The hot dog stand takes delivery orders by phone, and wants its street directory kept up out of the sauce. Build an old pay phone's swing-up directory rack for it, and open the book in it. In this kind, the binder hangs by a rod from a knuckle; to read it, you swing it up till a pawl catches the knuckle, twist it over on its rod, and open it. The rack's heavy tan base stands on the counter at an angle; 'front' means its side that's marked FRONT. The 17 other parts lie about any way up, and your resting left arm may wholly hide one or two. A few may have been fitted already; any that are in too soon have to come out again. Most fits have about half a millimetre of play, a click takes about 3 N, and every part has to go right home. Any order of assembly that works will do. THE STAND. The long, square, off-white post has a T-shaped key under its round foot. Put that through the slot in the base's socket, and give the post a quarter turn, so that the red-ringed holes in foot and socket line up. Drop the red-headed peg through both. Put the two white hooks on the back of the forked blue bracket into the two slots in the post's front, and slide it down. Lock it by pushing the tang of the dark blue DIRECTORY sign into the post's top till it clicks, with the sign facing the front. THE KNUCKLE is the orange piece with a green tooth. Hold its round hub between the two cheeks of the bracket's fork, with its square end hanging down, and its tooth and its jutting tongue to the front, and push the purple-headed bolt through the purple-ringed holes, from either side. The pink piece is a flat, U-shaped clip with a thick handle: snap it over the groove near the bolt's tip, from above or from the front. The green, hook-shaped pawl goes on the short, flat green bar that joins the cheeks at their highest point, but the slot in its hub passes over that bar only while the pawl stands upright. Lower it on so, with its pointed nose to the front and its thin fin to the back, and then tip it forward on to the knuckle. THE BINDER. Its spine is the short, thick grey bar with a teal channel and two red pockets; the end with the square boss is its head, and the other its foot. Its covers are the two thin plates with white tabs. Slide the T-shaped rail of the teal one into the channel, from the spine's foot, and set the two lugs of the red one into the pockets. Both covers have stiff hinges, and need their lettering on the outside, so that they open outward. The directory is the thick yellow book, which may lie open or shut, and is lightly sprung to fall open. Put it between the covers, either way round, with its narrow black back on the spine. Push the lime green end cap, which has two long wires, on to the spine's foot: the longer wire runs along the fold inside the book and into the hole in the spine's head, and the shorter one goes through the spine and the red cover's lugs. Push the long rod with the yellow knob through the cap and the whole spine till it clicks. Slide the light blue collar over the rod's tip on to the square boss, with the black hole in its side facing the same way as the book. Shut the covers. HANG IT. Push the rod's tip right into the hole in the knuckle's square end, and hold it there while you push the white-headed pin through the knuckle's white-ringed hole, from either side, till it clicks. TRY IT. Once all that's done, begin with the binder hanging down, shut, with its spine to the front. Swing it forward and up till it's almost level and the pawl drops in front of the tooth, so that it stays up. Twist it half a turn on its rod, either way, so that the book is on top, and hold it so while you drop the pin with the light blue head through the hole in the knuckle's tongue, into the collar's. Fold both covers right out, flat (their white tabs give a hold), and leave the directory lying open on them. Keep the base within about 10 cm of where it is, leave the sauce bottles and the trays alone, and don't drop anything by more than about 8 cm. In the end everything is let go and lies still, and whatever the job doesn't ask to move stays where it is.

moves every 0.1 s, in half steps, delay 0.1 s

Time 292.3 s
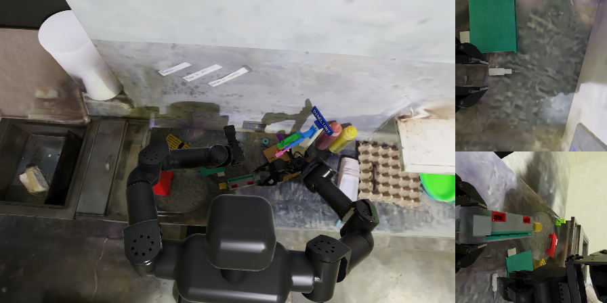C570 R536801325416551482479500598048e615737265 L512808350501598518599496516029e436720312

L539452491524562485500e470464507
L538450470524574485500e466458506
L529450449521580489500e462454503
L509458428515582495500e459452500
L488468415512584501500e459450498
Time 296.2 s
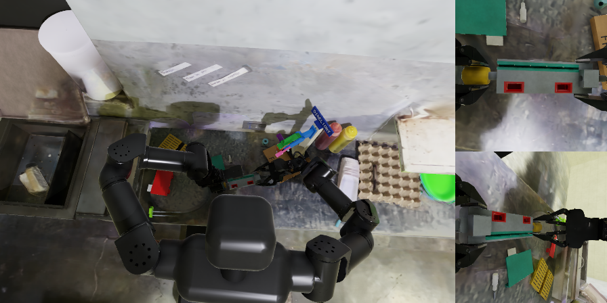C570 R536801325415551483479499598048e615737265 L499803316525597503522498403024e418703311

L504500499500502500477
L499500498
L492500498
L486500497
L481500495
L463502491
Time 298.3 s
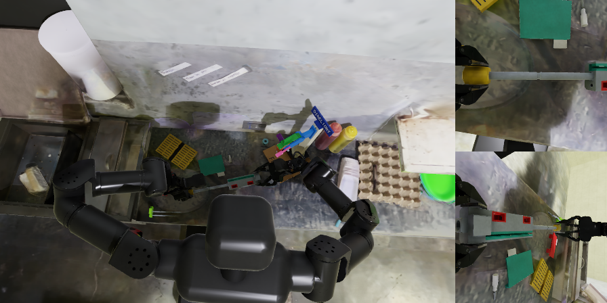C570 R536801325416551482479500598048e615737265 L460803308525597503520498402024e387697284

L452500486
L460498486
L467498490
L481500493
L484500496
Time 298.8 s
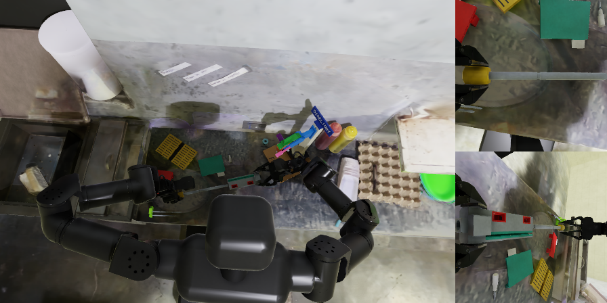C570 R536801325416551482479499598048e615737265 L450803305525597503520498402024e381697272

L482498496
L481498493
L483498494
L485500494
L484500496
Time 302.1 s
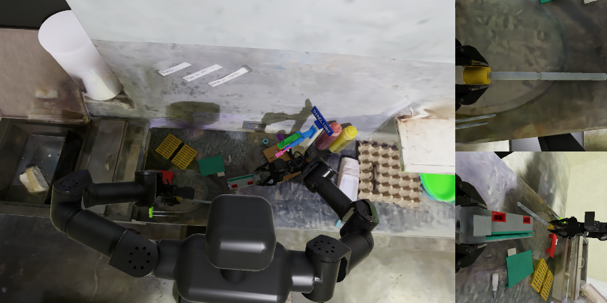C570 R536801325416551482479499598048e615737265 L446818304520598497489499401024e385701280

L500512500
L500508500500500500518
L500504500500500500518
L500500502500500498516
L500500502500500498505
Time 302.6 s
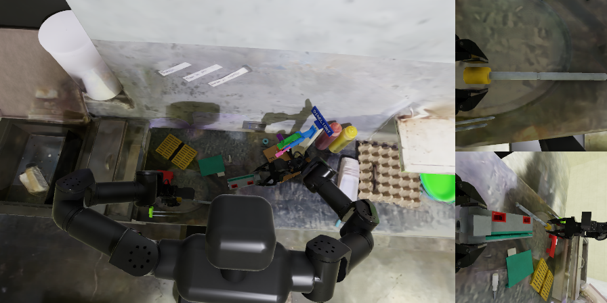C570 R536801325416551482479499598048e615737265 L447820304520598497489499401038e385701281

hold
L496502501
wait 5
L491476502e488490481
L483434502e470476445
L488422505e468478437
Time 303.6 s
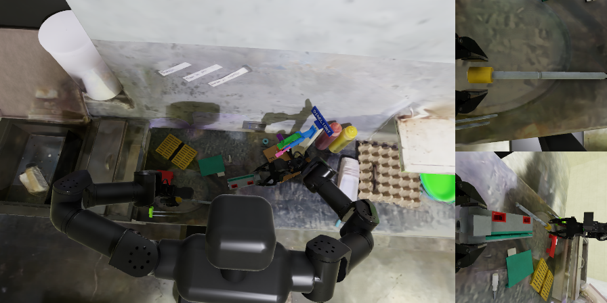C570 R536801325416551482479499598048e615737265 L445817303520598496489498401040e384700278

L501454506e484490465
L503486505
hold
hold
hold
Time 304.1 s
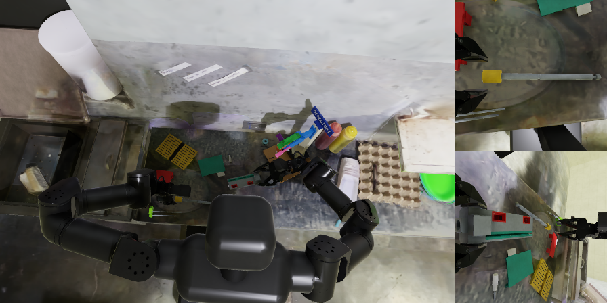C570 R536801325416551482479499598048e615737265 L444809304521598497489499401040e380698271

L500500502500498500500e501500502
L497502505500492500500e501500502
L491504512500484500500e501500502
L485506519498478501500e501500504
L482508524498472501500e502500507
L481508528498466500500e502500507
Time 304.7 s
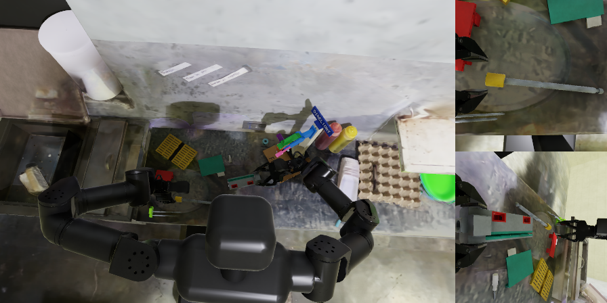C570 R536801325416551482479499598048e615737265 L442810306521598498503498400040e380698272

L477508527496462501500e502500507
L474508531495460503500e504500509
L474506533497458503500e504500509
L474504531495458503500e503500511
L475502527495460503500e503500511
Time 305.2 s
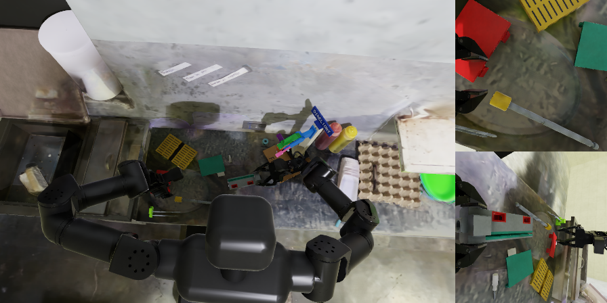C570 R536801325416551482479499598048e615737265 L436812312520598502540494409040e381698272

L477500527495460503500e505500512
L480500522493462502500e505500512
L483498521493464504500e505500512
L486496517493468504500e505500512
L492494515493474502500e504500509
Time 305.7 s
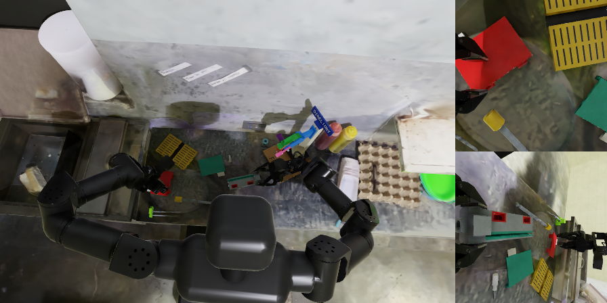C570 R536801325416551482479499598048e615737265 L429811317517598503571490430040e381698273

L495494511496480501500e504500509
L498496510496486501500e502500507
L500498508498492501500e504500507
L504500507e502500507
L506500501
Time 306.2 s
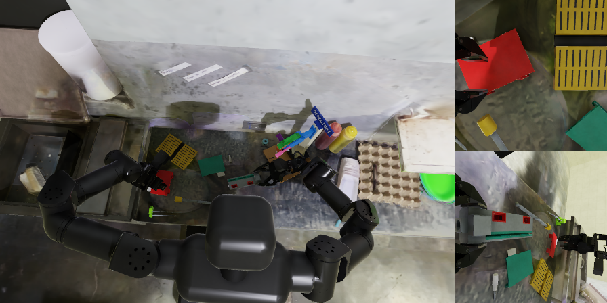C570 R536801325416551482479499598048e615737265 L427810319516599502581488443040e381698274

L506500501
L506500501
L506500501
L506500501
hold
hold
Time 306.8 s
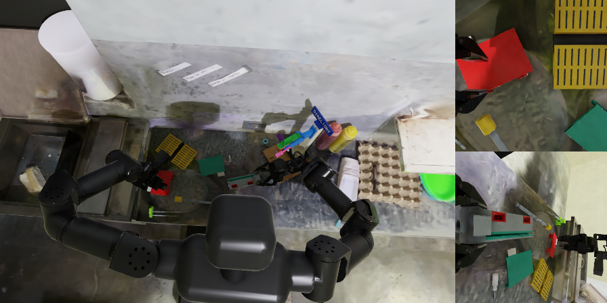C570 R536801325416551482479499598048e615737265 L428810319516599502581488442040e382698275

L500502502498496500500e501502502
L494506507494482499500e502504507
L486510515492464500500e505506512
L480510522489454502500e508508516
L482510522487454503500e510510519
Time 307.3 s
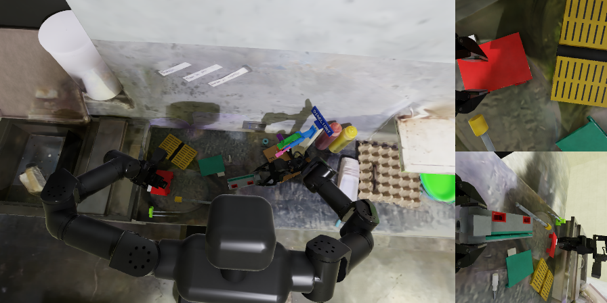C570 R536801325416551482479499598048e615737265 L427811320516599499590485458040e383699276

L484508523489458502500e510510517
L490506516494474501500e506508510
L492504506496490501500e503504505
hold
hold
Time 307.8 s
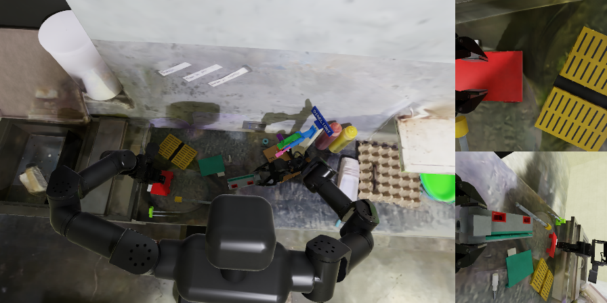C570 R536801325416551482479499598048e615737265 L424813324515599496597484482040e384701279

hold
hold
L502506500500498500540
L504512501500498500540
L504516499498500500540
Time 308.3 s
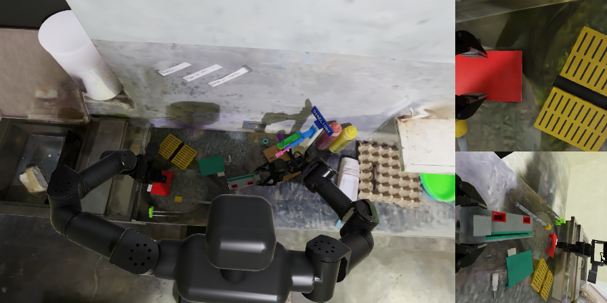C570 R536801325416551482479499598048e615737265 L425813324516599496597484483060e384701279

L503516497498500501530
L502520499500500502518
L503524497500500500509
L501524496
L499514496
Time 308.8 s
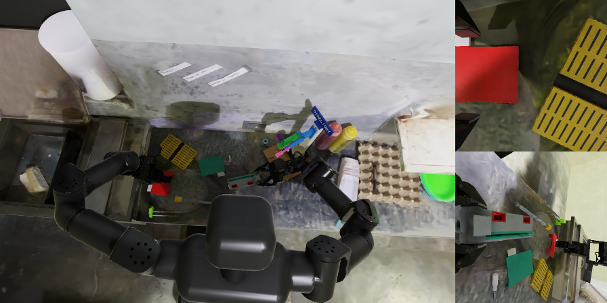C570 R536801325416551482479499598048e615737265 L426818324516599496597484483099e386703282

L500510498
L500514500
L500516498
L501516496
L500514498
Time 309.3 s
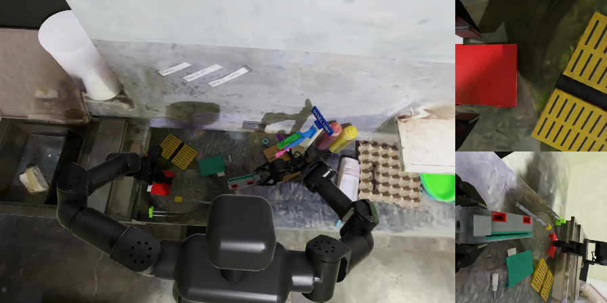C570 R536801325416551482479499598048e615737265 L426821324516599495597484483099e387704283

L500508498
hold
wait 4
L500502500500500500493
L500502500500500500493
L498500500500500500486
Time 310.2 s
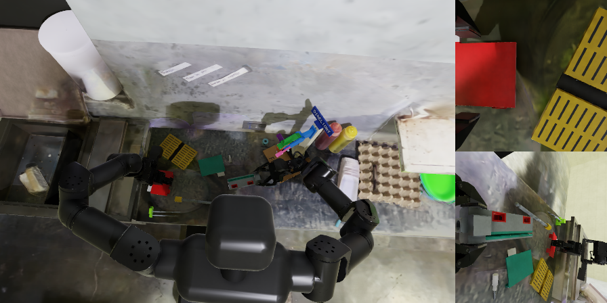C570 R536801325416551482479499598048e615737265 L426823324516599495597484483097e388705284

L498500500500500500486
L500500500500500500486
L500498500500500500486
L499500498498500500486
L499500498498500500493
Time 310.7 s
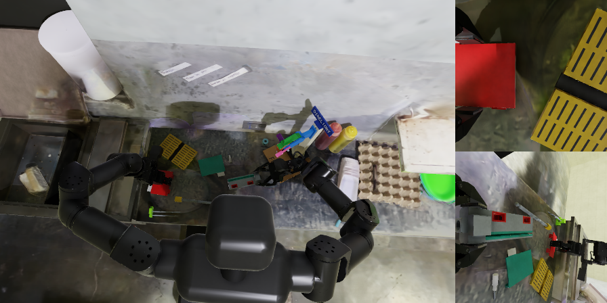C570 R536801325416551482479499598048e615737265 L426822324515599495597484482084e387704283

L500500498500500500493
L509466498500500500493
L515430495
L523410506
L534408506
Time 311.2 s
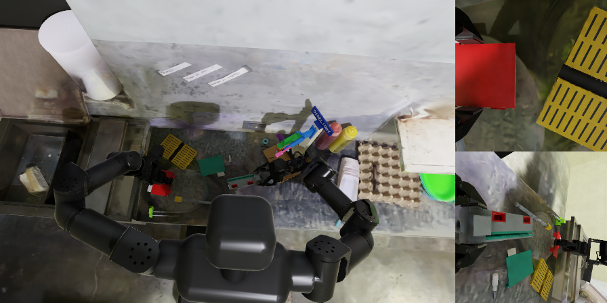C570 R536801325416551482479499598048e615737265 L429814322515599494597484482084e386702282

L523442506
L504478507
L493498502
L494498501
L494498501
L496498501
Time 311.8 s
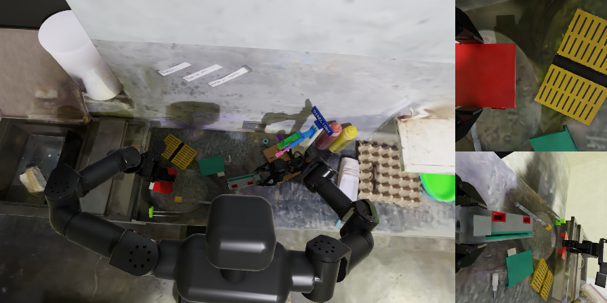C570 R536801325416551482479499598048e615737265 L433805323515599495597484482084e384699279

hold
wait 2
R498500501500502500490e500500498
R489502510502510500490e503500495
R481502520502520499490e507500487
R477506527503530497490e511498482
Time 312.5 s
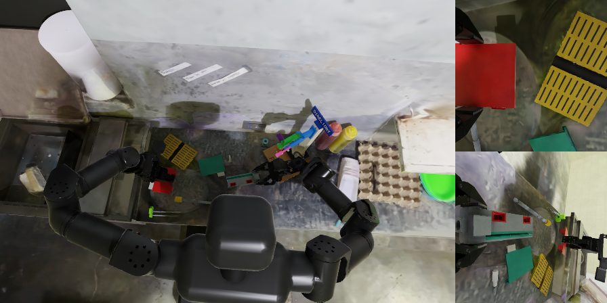C570 R534802327415551488485499599048e615737264 L433805323516599495597484482084e384699279

R476506533507536496490e513498479
R480506532510538494490e514498477
R486504532510538492490e514498475
R495504530511538490490e514496475
R502500525511536488490e514496477
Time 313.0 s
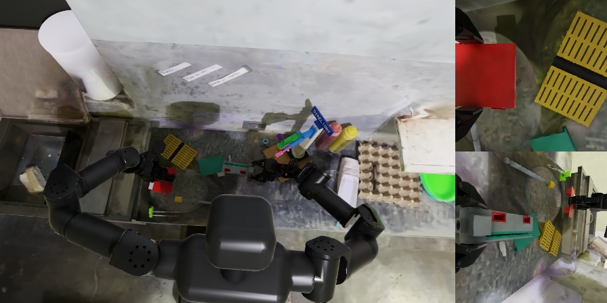C570 R530803337419555521519491598048e618736259 L433805323516599495597484482084e384699279

R508498518512532486490e513496479
R511496513513528489490e511496480
R511494507510520492490e510496486
R508498502505510495490e506498491
R504498501e503498497
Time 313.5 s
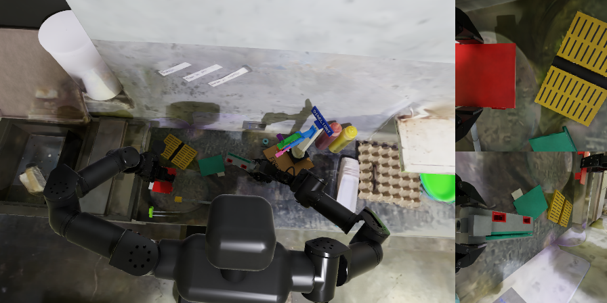C570 R532803341433559545541479589048e621735255 L433805323515599495597484482084e384699279

hold
hold
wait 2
R496494507500502498490e497502503
R491484520503506497490e492506508
R486478525505506497490e491508510
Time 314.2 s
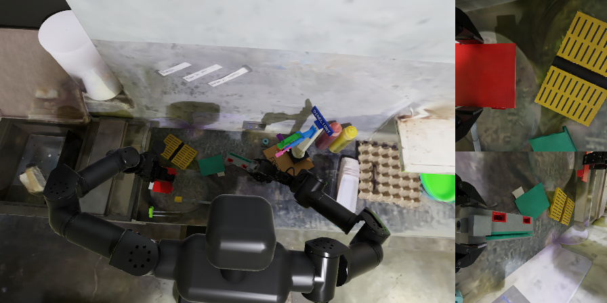C570 R532803342435560547543478588048e621735255 L433805323516599495597484482084e384699279

R490484516e494504507
R497494505
R501496504
R501496504
hold
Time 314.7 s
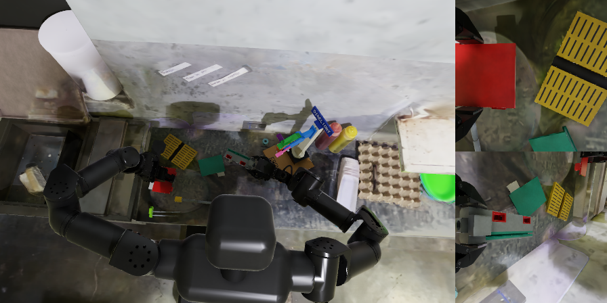C570 R531800344436560549544476586048e620736256 L433805323515599495597484482084e384699279

hold
hold
L503500503e500500500
L513500513504498499490e503502505
L526502527509496498490e507504512
L544502537511494497490e512508519
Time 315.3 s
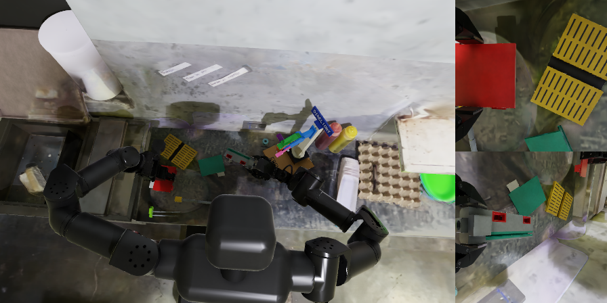C570 R531800345437560549544476586048e620736256 L433805326516599498597484484084e384699280

L563502546513494497490e518512529
L577500556515492495490e523516534
L589498558516490492490e526518537
L597496560517488490490e528522538
L603492560517484490490e532526539
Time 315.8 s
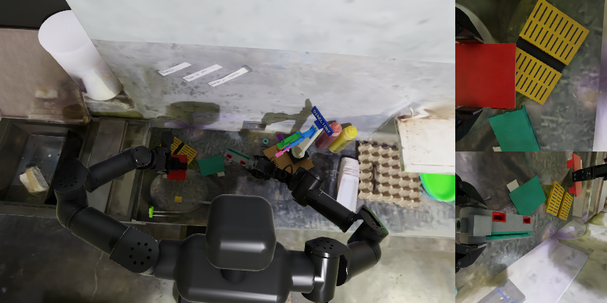C570 R531800345436560549544476586048e620736256 L449804340519597514598482492084e388702285

L608490555515480489490e536530539
L612488548513476487490e538534538
L611486541512474484490e541538535
L610486531508472483490e545542534
L606486519502468484490e548544532
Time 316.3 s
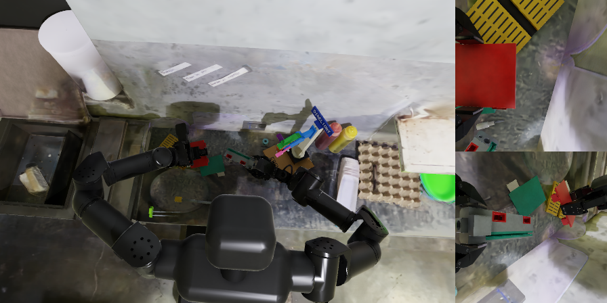C570 R531800345436560549544476586048e620736256 L472800355523592533595472513084e397710293

L601490508498466483490e551548529
L595492498494466482490e550550522
L586496486490464483490e551550518
L578496476485464484490e552550515
L572500464481464485490e551548510
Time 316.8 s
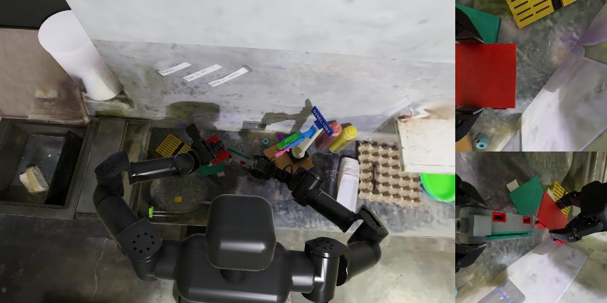C570 R531800345436560549544476586048e620736256 L492797358522590537580462546084e408721299

L565504460479466485490e550548506
L561506453479468487490e547544503
L550506448478470489490e543542500
L549506444476474488490e540538497
L541506448478478490490e538534497
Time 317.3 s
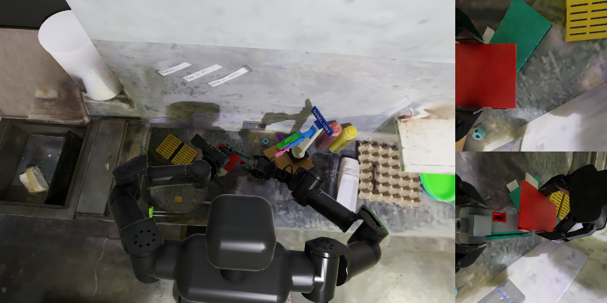C570 R531800345436560549544476586048e620736256 L502798348521594527557466575084e418731300

L538504454481482491490e534528496
L535504459483486494490e530524497
L529502466487490495490e523518497
L522500478493494496490e515512497
L515500487e509506498
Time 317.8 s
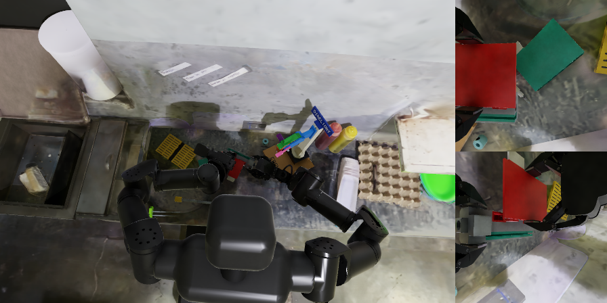C570 R531800345436560549544476586048e620736256 L507800340521596517543476587084e424736299

L514498491
L514498493
L514500493
L514500493
L507500496
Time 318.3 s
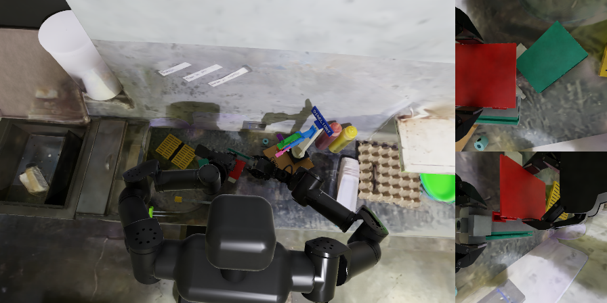C570 R531800345436560549544476586048e620736256 L508799339522596516543476587084e425737299

L504500499
hold
hold
hold
hold
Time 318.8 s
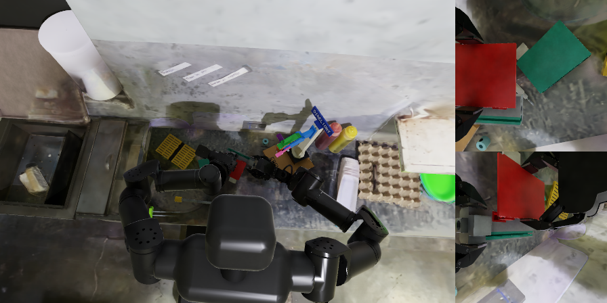C570 R531800345436560549544476586048e620736256 L509799338522596516543476587084e425737299

L501506502496502499490
L501512502494504499490
L499508504
L500508502
L501510502
L503512503
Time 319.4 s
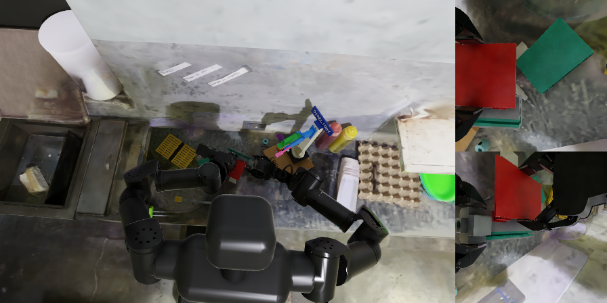C570 R531800345437560549544476586048e620736256 L510802339523596513544478587084e425737298

L501512502
L500508500
hold
hold
hold
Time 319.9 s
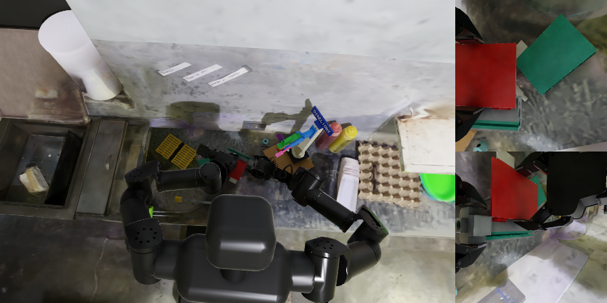C570 R531800345436560549544476586048e620736256 L510803339523596513544478587084e426738298

hold
hold
L500504500
L501508502
L502510500
L502510500498498500490
L502508500
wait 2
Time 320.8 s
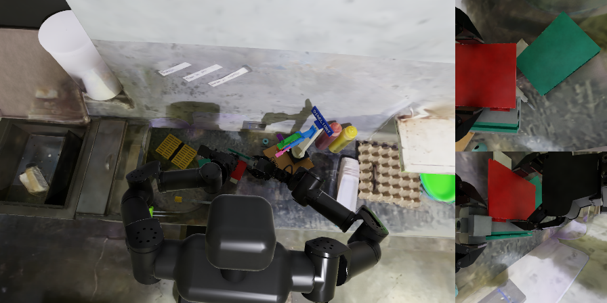C570 R531800345437560549544476586048e620736256 L511805339523596513544478587084e427739298

hold
hold
hold
hold
L498504501
L498502501
L498502500
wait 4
L500500500500500500514
